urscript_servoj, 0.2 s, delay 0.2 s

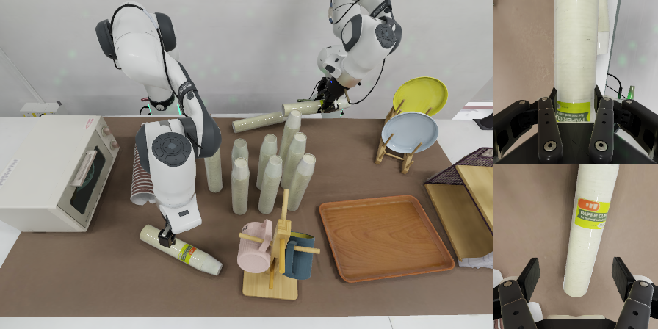R joints 18 37 -1 -72 -11 110 -49, 710 -219 120, 6 -15 -99, 95 -31 11, 76. L joints -1 -49 -19 -159 -31 96 80, 220 270 158, -26 -25 -93, -94 -14 30, 46. Camera 976 -44 797, -59 3 -81, 2 100 2
servoj([0.3149, 0.6398, -0.0104, -1.2583, -0.1875, 1.9211, -0.8559]) # right
rq_move(33) # right
servoj([-0.0228, -0.8531, -0.3353, -2.7713, -0.5419, 1.6833, 1.4019]) # left
rq_move(121) # left

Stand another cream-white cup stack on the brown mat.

servoj([0.2127, 0.7703, 0.0254, -1.1382, -0.0361, 1.9157, -0.8475]) # right
rq_move(34) # right
servoj([-0.0195, -0.8426, -0.3359, -2.7662, -0.5434, 1.6894, 1.4098]) # left
rq_move(238) # left
